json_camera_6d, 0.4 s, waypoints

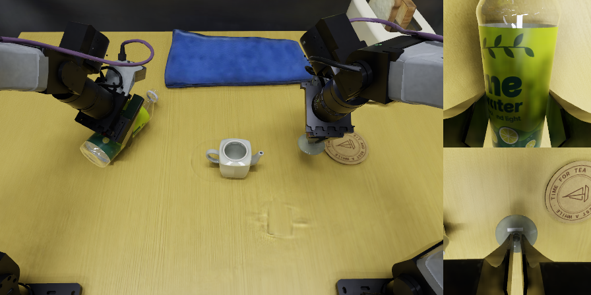R 180 -22 607, 1 14 99, 100 1 -1, 8. L -227 -30 674, 20 21 96, 87 42 -27, 62. Camera 569, 1 -57 -82
{"right": {"position": [0.180, -0.022, 0.607], "rotation": [0.011, -0.990, 0.140, 1.000, 0.010, -0.007], "gripper": 0.008}, "left": {"position": [-0.227, -0.030, 0.674], "rotation": [0.456, -0.884, 0.104, 0.868, 0.416, -0.272], "gripper": 0.062}}

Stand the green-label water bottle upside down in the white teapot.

{"right": {"position": [0.256, -0.045, 0.633], "rotation": [-0.058, -0.997, 0.048, 0.997, -0.055, 0.057], "gripper": 0.000}, "left": {"position": [-0.227, -0.030, 0.674], "rotation": [0.456, -0.884, 0.104, 0.868, 0.415, -0.273], "gripper": 0.022}}
